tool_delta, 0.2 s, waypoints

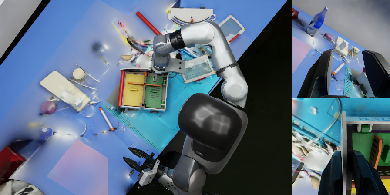R 50 1125 301, 3 100 -2, -9 -2 -100, 10. L -61 1068 -4, -86 -6 51, 46 -49 74, 37. Camera 1206, 0 98 18, 100 0 0

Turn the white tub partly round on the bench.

R499500500500500500527 L500500500500500500501
